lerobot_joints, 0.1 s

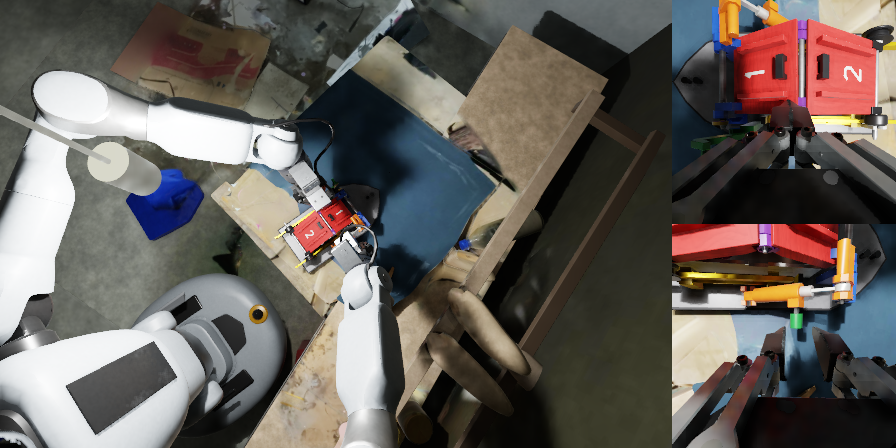R joints 42 74 -111 82 70 -19 -20, 552 -25 102, 20 27 -94, 98 -1 21, 27. L joints -29 -51 85 -79 -45 16 47, 536 124 117, 3 -42 -91, -100 0 -3, 0. Camera 463 -40 1087, 8 11 -99, 81 -59 0
{"right_j1.pos": 42.0, "right_j2.pos": 73.6, "right_j3.pos": -111.1, "right_j4.pos": 82.5, "right_j5.pos": 69.9, "right_j6.pos": -19.1, "right_j7.pos": -20.0, "right_grip.pos": 28, "left_j1.pos": -28.6, "left_j2.pos": -50.7, "left_j3.pos": 85.5, "left_j4.pos": -79.0, "left_j5.pos": -45.0, "left_j6.pos": 16.1, "left_j7.pos": 47.0, "left_grip.pos": 0}

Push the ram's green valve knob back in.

{"right_j1.pos": 42.0, "right_j2.pos": 73.6, "right_j3.pos": -111.1, "right_j4.pos": 82.5, "right_j5.pos": 69.9, "right_j6.pos": -19.1, "right_j7.pos": -20.0, "right_grip.pos": 27, "left_j1.pos": -27.9, "left_j2.pos": -50.5, "left_j3.pos": 85.9, "left_j4.pos": -79.3, "left_j5.pos": -44.7, "left_j6.pos": 16.0, "left_j7.pos": 46.4, "left_grip.pos": 0}
